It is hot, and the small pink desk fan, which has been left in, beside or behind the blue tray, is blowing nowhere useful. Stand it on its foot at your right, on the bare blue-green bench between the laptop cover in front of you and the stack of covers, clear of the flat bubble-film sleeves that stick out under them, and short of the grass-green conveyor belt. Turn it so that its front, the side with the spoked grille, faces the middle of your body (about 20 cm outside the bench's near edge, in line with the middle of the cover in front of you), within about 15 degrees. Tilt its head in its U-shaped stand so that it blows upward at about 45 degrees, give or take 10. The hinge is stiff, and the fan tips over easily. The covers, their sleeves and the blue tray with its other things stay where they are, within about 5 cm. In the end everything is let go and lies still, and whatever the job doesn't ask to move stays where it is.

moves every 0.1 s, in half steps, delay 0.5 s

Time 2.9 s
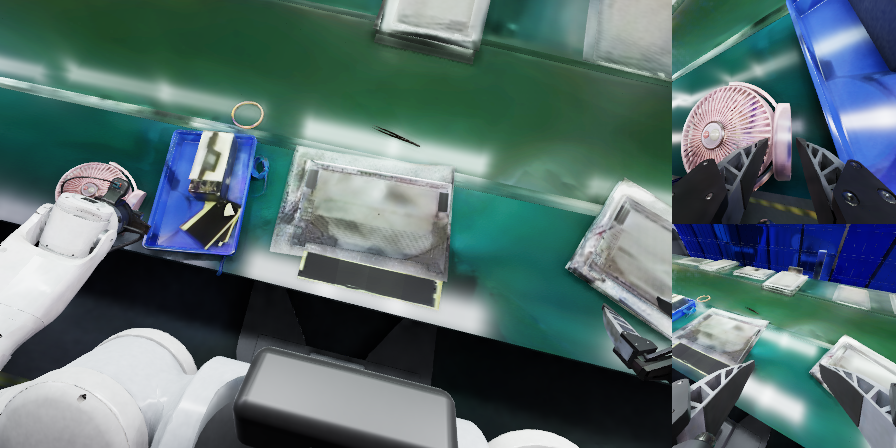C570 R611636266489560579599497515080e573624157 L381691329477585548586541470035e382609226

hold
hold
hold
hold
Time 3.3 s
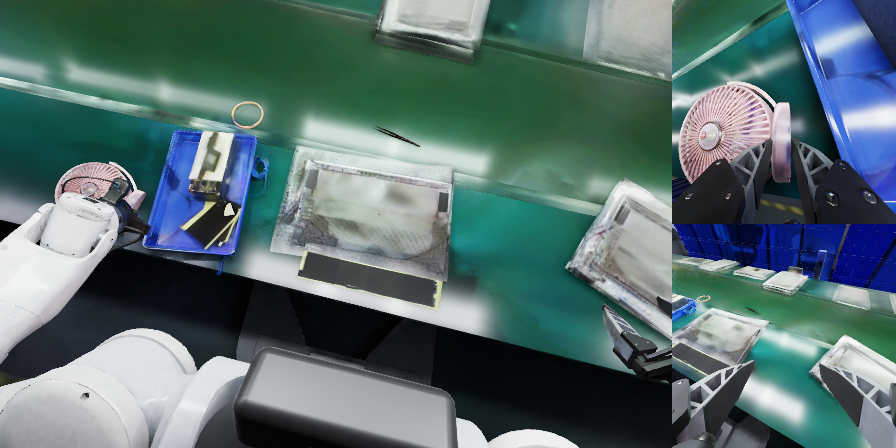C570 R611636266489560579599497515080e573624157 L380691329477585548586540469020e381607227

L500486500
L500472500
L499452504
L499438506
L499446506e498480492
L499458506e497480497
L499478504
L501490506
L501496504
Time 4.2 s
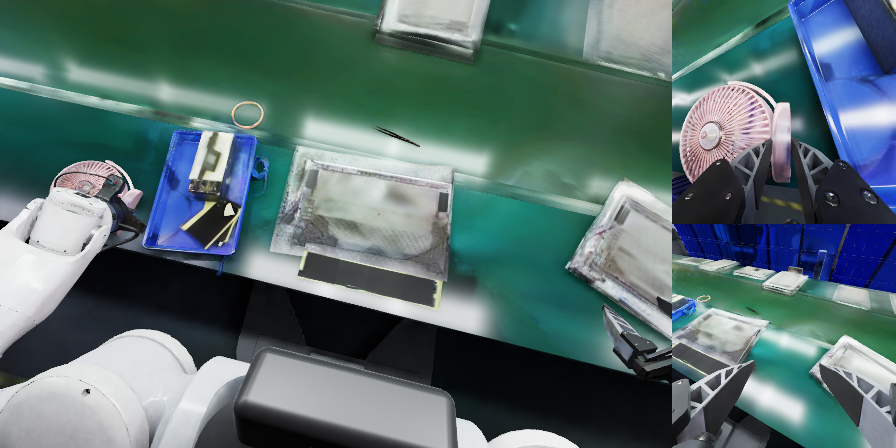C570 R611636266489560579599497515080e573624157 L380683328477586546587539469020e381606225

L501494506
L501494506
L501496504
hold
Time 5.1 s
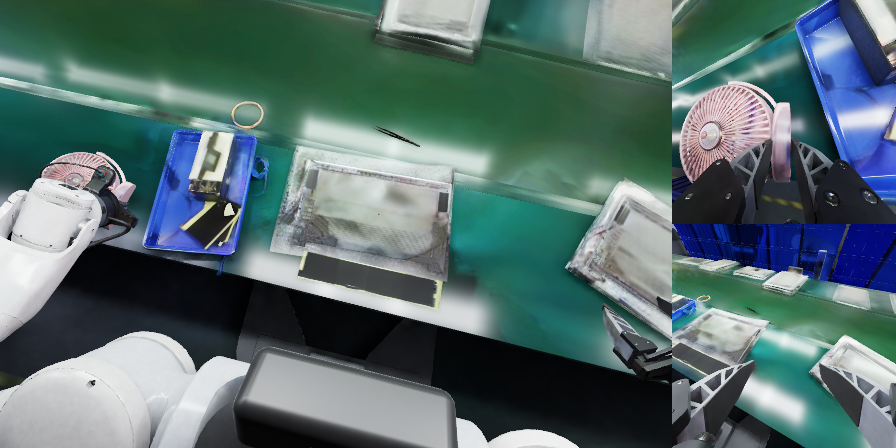C570 R611636266489560579599497515080e573624157 L380679328477585547586540469020e381604224

L500484500
L500470500
L502444500
L506426499502502500490
L541428499511516502490
L572442491515528505490
L607476485521538503490
L620498486526542504490e524512443
L628516478523544503490e525518449
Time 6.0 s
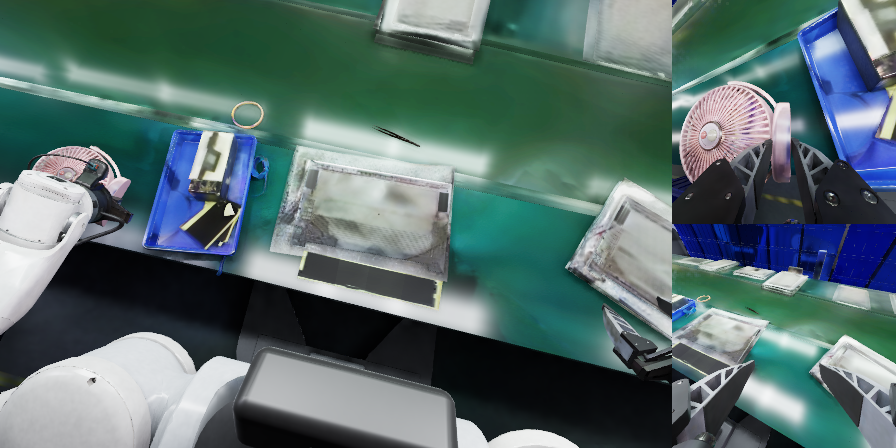C570 R611636266489560579599497515080e573624157 L382666329478584550585541468020e382602220

L631516482525544500490
L629516480523544503490
L628520476521546503490e509506486
R487502507499498502500 L628522478523548503490e507520494
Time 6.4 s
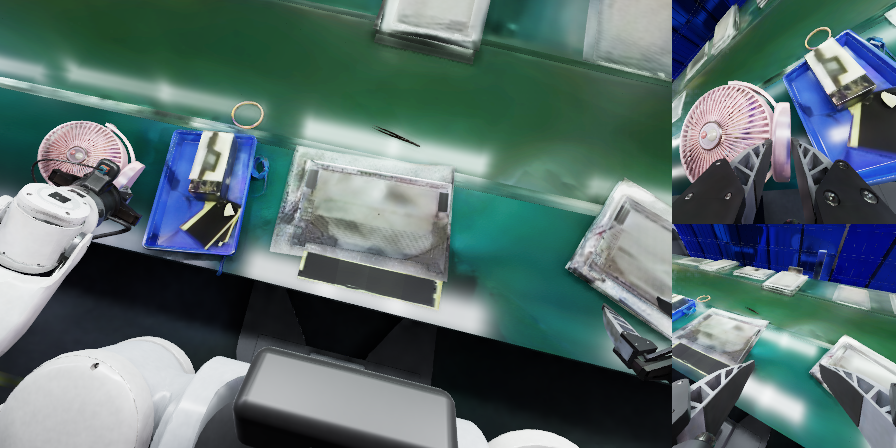C570 R611636266489560579599497515080e573624157 L400660328488574566574551456020e384599213

R476504514497494505500 L629518480525546500490
R451506530496488509500 L627518483525548502490
R435508540494486512500 L627522481526550504490e486530544
R412508553493480514500e546488520 L625522479528550504490e490542554
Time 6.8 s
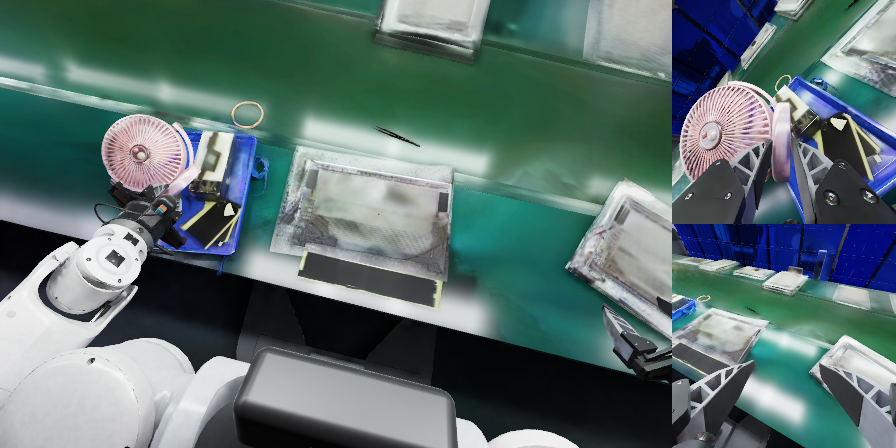C570 R611636266489560579599498515080e574624158 L429662325514558581551565444020e386600209

R397510561491476516500e558486530 L625518483527548502490
R389514563490474519500 L626516485528550504490
R388512565492474518500 L626516485528550506490
R389508569492474518500e580488570 L626514485530550505490
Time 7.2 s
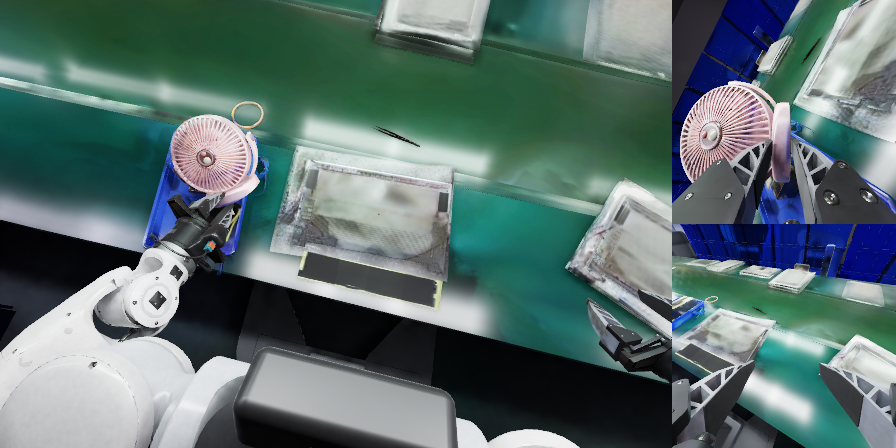C570 R603638271481562576598505521080e578624160 L453665322539543581530577444020e384603215

R387504569492472518500e586474579 L626510487530550503490
R394512564491472514500 L623510490530548503490
R400508562493476514500 L622506494530546503490
R419502556494480512500 L606504496525540502490
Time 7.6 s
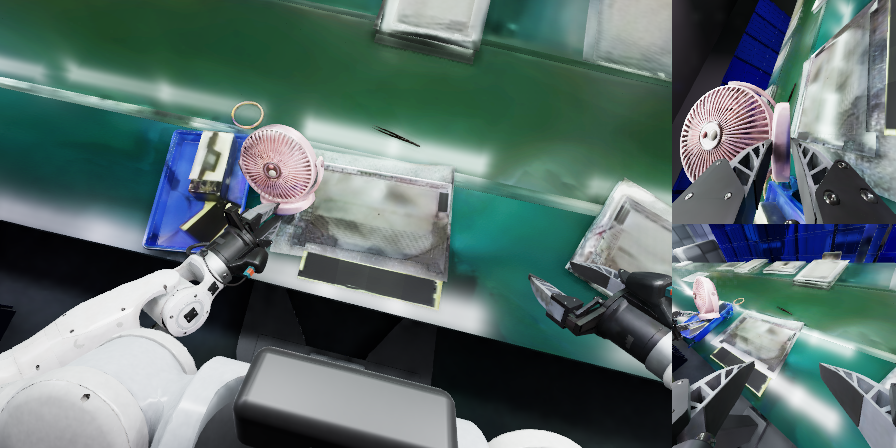C570 R578642285457562566590523536080e591622170 L482668318569527567506590457020e383615231

R436498550498482509500e574384588 L592502499523534501490
R461494536499488504500e559370568 L564502500515522501490
R483512514493492496500 L541500501508514500490
R494504510 L521500501504506499490
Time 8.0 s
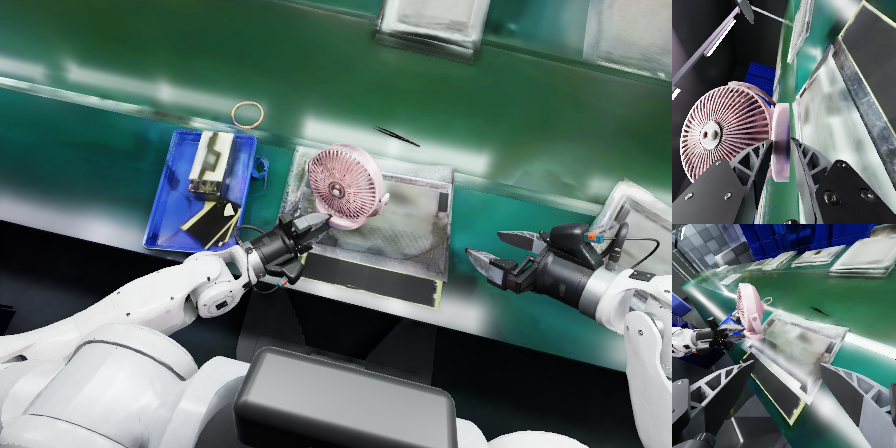C570 R557645296440559554579538547080e604617184 L504671314587520546491596475020e389628241

R505500503501498494500 L509498502
hold
hold
hold
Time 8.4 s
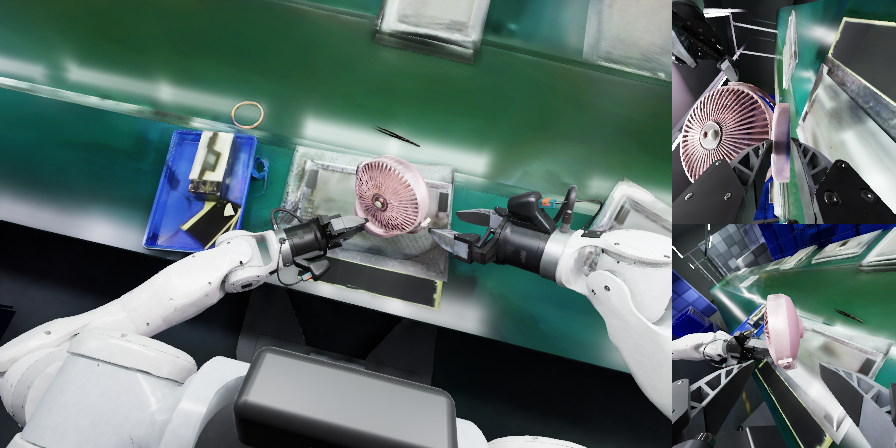C570 R546645303431555547572545553080e614603197 L518672313594516531487598489020e397638246

hold
hold
hold
hold
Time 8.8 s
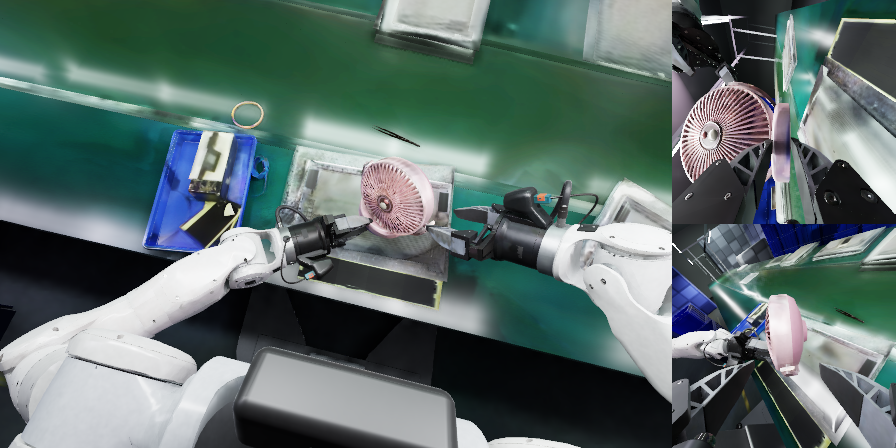C570 R547645303432557547573543554080e616597200 L519672314594516530487599490020e398639247

R493510504
R483518508499500502500
R480542511493500497500
R466560512491500498500
R453572509489498498500
R450566514491498498500
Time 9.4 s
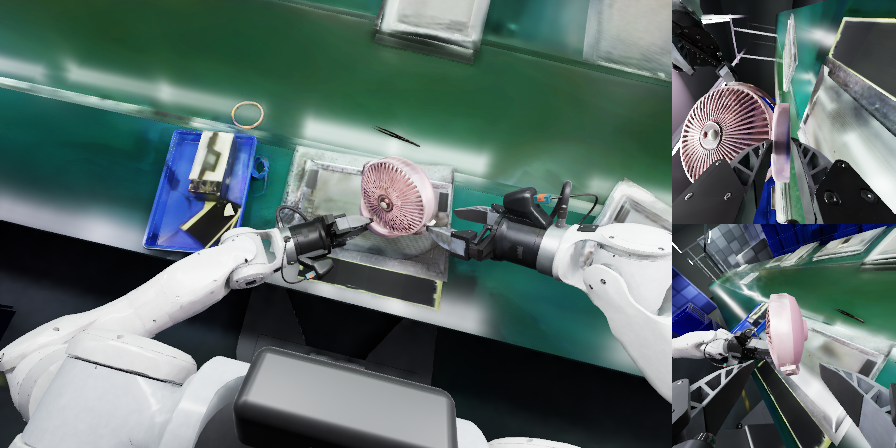C570 R545645305430553548571544554080e616590205 L519672314594516531487599489020e398640247

R456556514493498497500
R462548513495496497500
R474532510
R481524506
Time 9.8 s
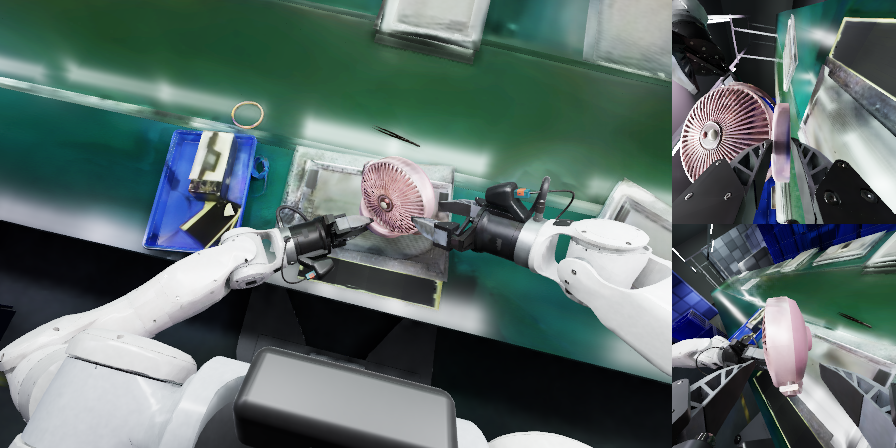C570 R538652310431554549572545553080e615576221 L519672314594516531487599489020e398640247

R493512504498500500460
R498506500498500500460
R498500499498500500460
R498500499500500500460
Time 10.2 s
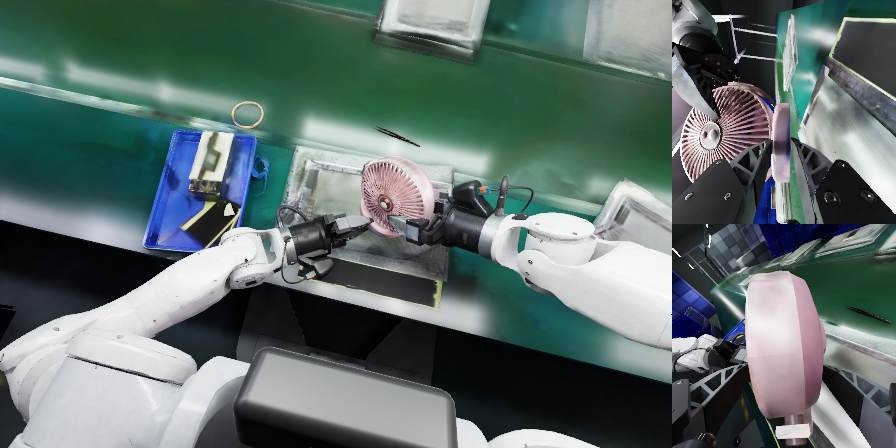C570 R531659313431555547572545553080e613573233 L519672314594516531487599489020e398640247

R498500499500500500460
R498500499500500500460
hold
hold
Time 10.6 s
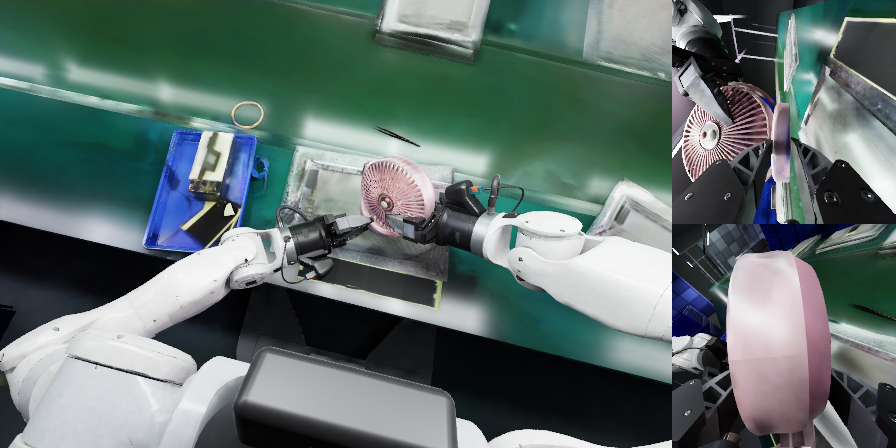C570 R531660314431556546572545552065e612573236 L519672314594515531487599489020e398640247

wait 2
L498500500500500500514
L498500500500500500511
L500502500500500500508
R503498505 L500504498
R503498505 L498504499
R503498505 L498504499
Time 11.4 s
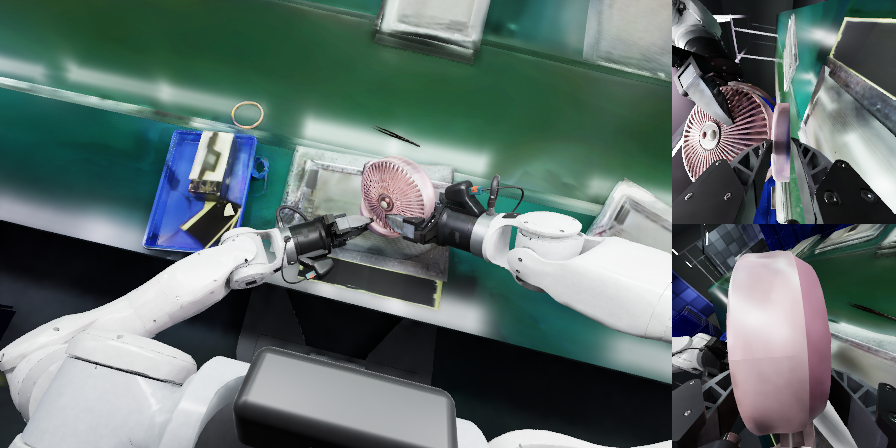C570 R531661313431556547572545552065e612573236 L519672314594515531487599489022e398640247

R503498503 L484502493499500502518
L471498490498500500518
R510498491 L445490482500500500509
R518498481 L424490475
R538500460499500502490 L417492470
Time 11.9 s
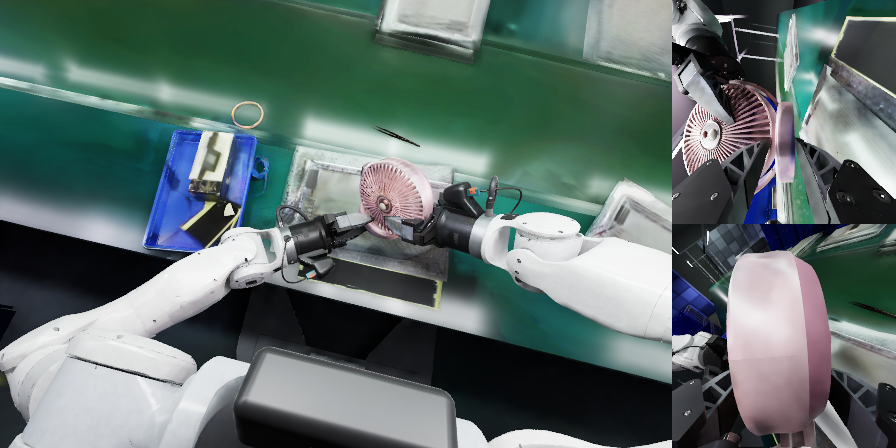C570 R530661313431556546572546552065e612573236 L518671314594515531487599489035e396638247

R553498447 L419492472
R586504453493506512490 L441496477
R607502467488508521490 L461498484
R628514478485512522490 L484498491
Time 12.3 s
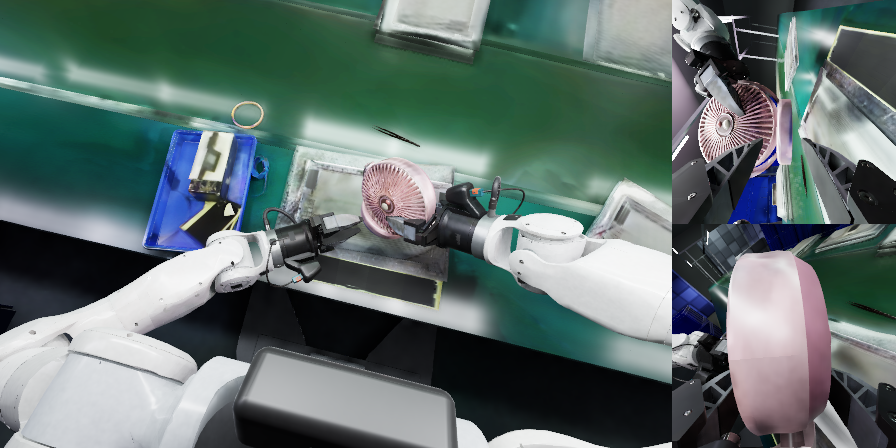C570 R533661310431556546572546553065e613575229 L506669310594515531488599489048e390628246

R627518481485512524490e501554444 L495500497
R626526479485510524490e502526489
R627538471481510525490
R622554461476508522490
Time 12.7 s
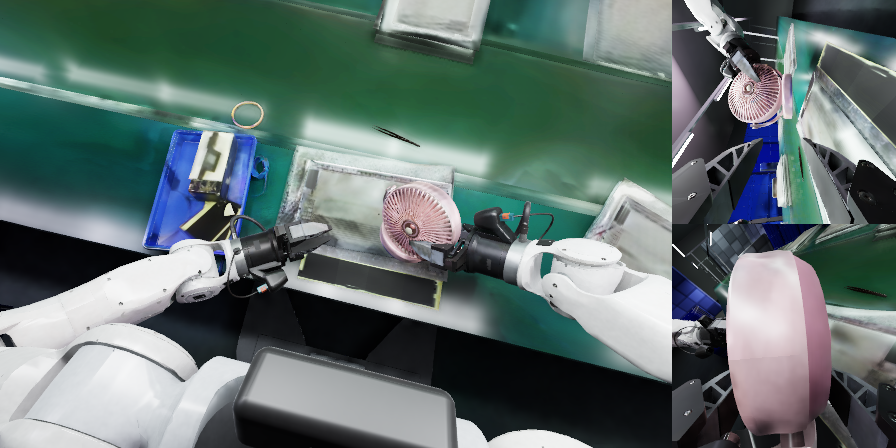C570 R548664299427554541568555549065e616580216 L496668306594515531487599489048e383616246

R616562459475504518490
R594560462477502516490
R576558464478502513490
R547544473484500510490
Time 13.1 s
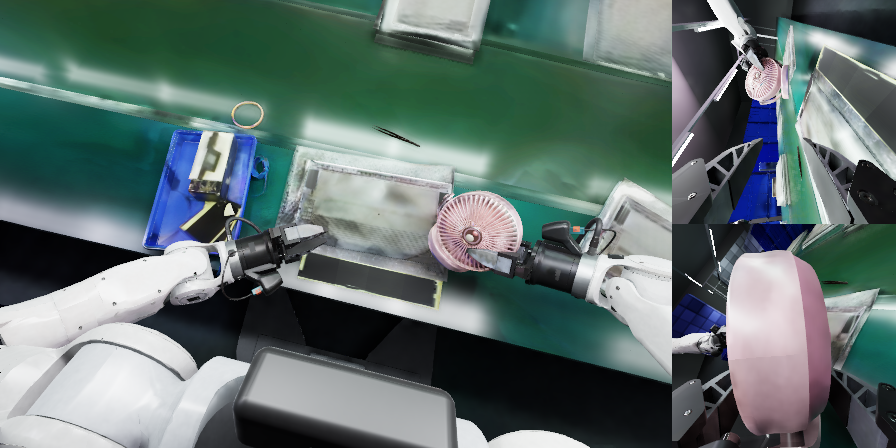C570 R576667295419542542557573537065e617587214 L495668306594516530487599489048e382614247

R530534479489500505490
R510518489495500503490
R501508496
R498502499
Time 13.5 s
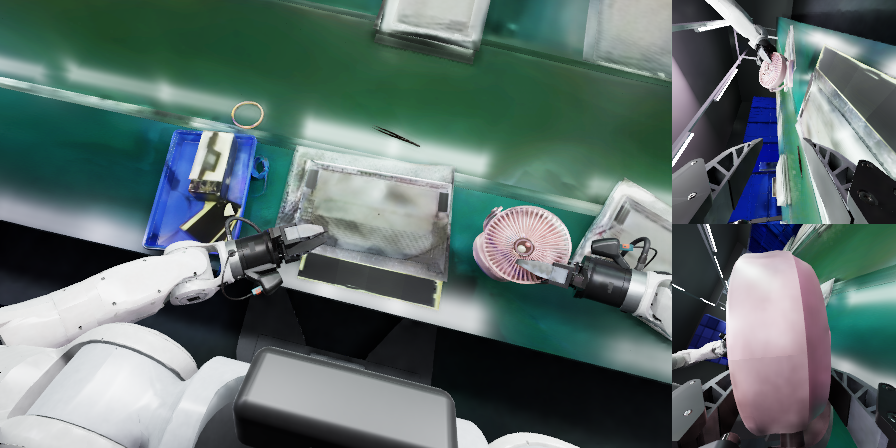C570 R595675290416536540549583527065e616589226 L495668306594516531487599489048e382614247

hold
hold
hold
hold
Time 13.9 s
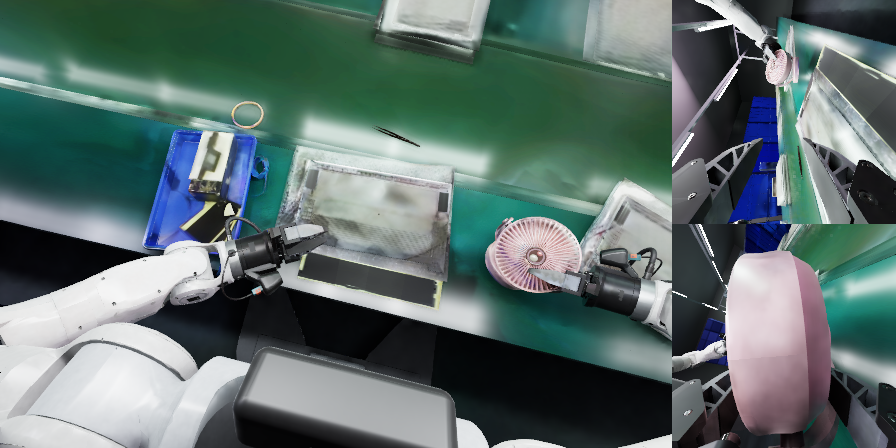C570 R598678288415536539547585524065e615593231 L495668306594516531487599489048e382614247

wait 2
R500510500503500495490
R502518501507500488490
R502526500511500485490
R504528499512500483490
R501524498506500488490
R500514498e496500517
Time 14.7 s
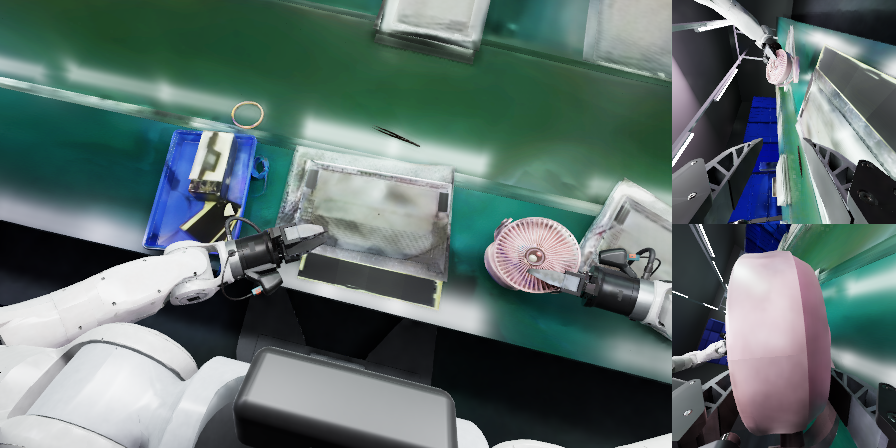C570 R598679288416538539550583526065e616593230 L495668306594516531487599489048e382614247

R500514500e493502524
R498514500
R500510498500498498515
R501510494500500498515
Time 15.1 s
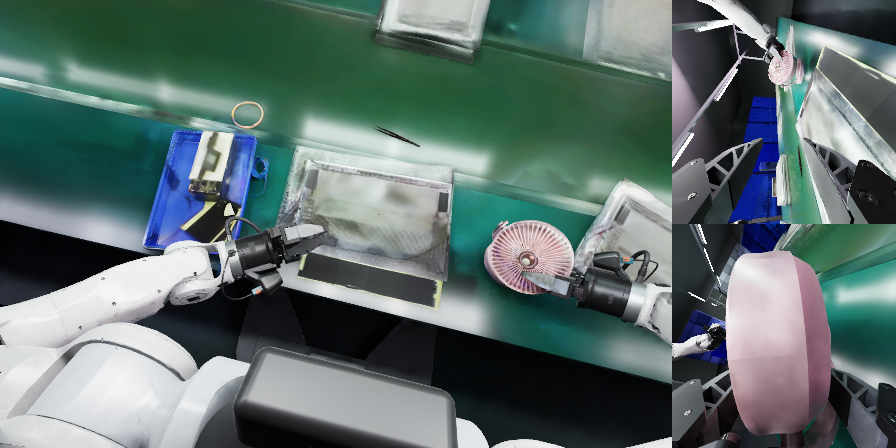C570 R599684288420543541557577530065e616593230 L495668306594516531487599489048e382614247

R501508494500500498513
R501506496
R501506496
R501506496
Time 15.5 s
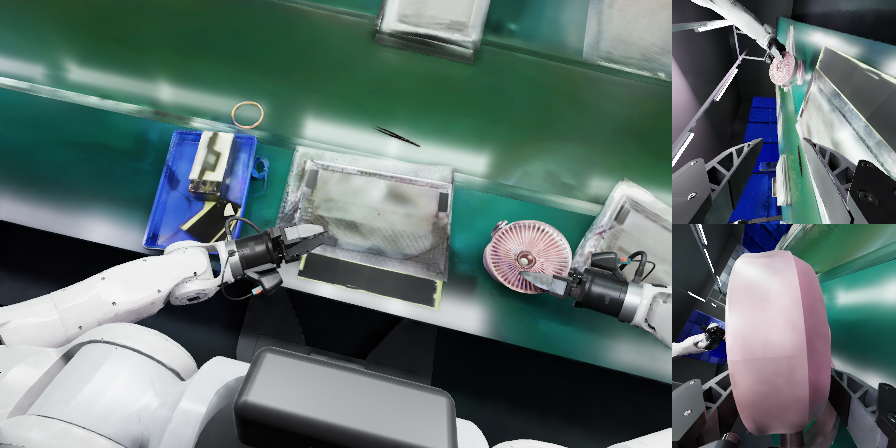C570 R598685289420542542556577531066e615594233 L495668306594516531487599489048e382614247

R501504498
hold
hold
hold
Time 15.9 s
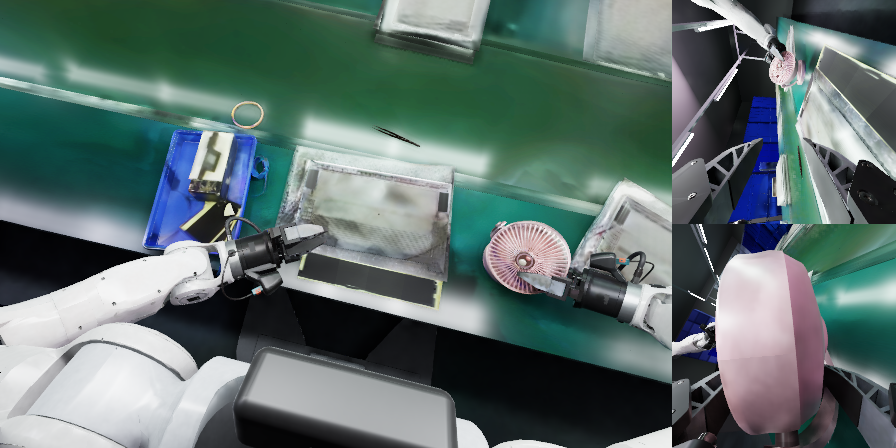C570 R598686289420542542557576531079e615594232 L495668306594516531487599489048e382614247

hold
R511494493500502500500
R522490487500504500500
R544480475500512500500
R560472468500516500500
R578462457500530500500
R590456452502542500500
R581454461506542501500
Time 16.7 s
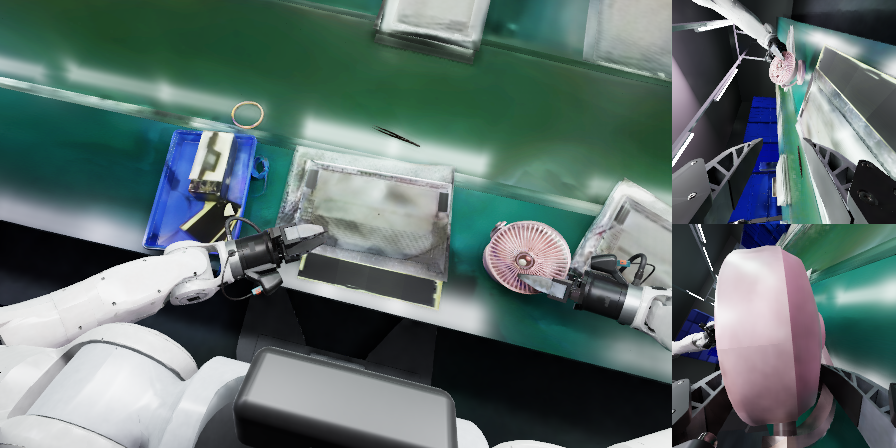C570 R601685286421543543558576530079e616593229 L495668306594516531487599489048e382614247

R569452478509538502500
R548454501513528501500
R540460505508518498500e499462513
R522470513505506497500
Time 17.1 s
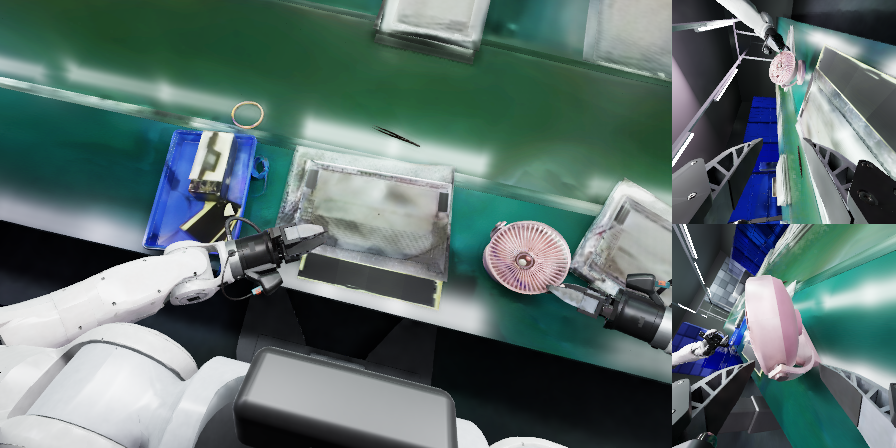C570 R615681277430546555563576516079e617591219 L495668306594516531487599489048e382614247

R504486509
R499494504
R499496504
R499498502
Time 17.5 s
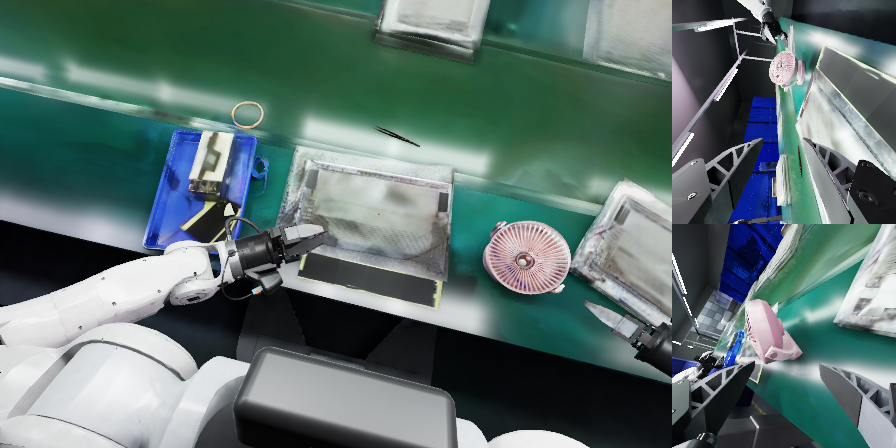C570 R625675271442544569564577505079e617587207 L495668306594516531487599489048e382614247

R499498502
hold
hold
hold
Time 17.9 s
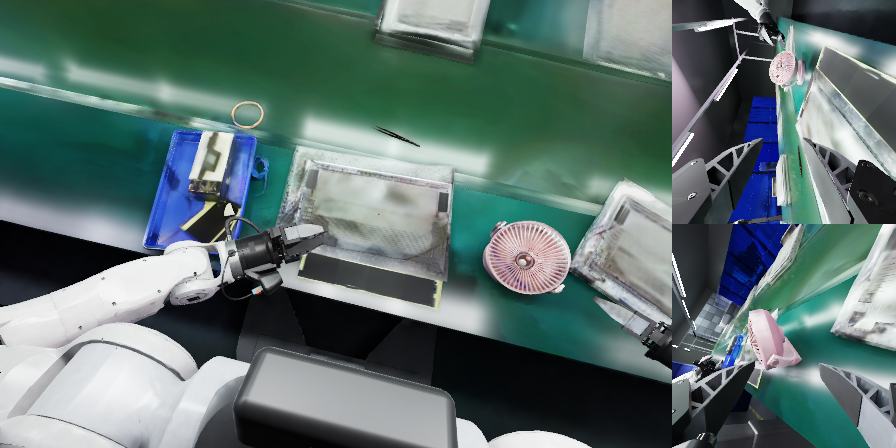C570 R626674272443544569565576506079e617585208 L495668306594516531487599489048e382614247

hold
hold
hold
hold
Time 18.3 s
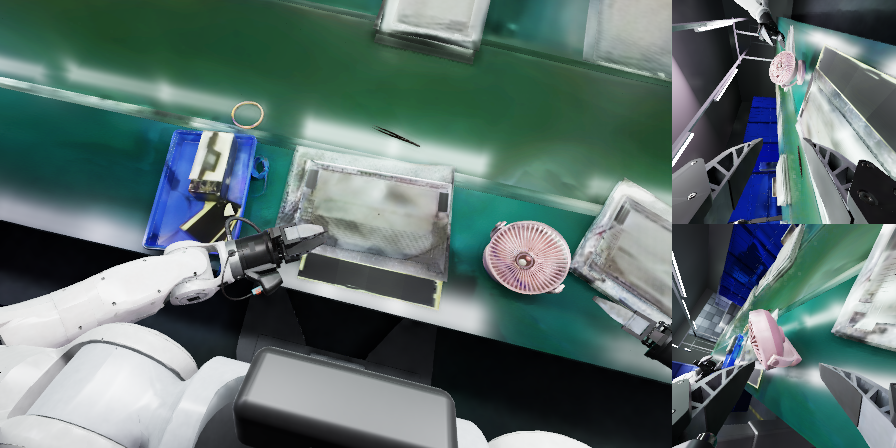C570 R626674272443543569565576506079e617585208 L495668306594516531487599489048e382614247

hold
hold
hold
hold
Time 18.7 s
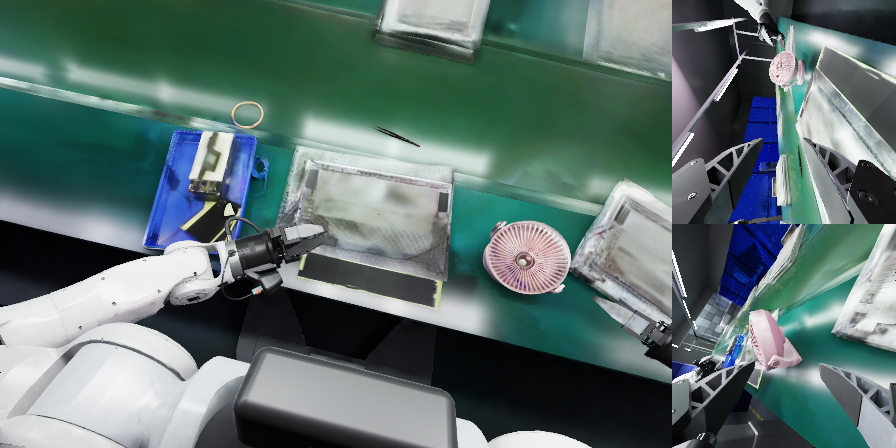C570 R626674272443543570565576506079e617585208 L495668306594516531487599489048e382614247

hold
hold
hold
hold
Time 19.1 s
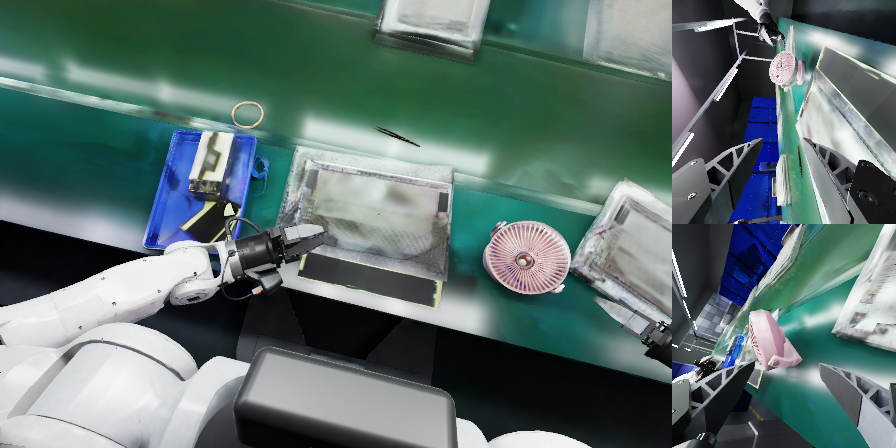C570 R626674272443543570565576506079e617585208 L495668306594516531487599489048e382614247

done
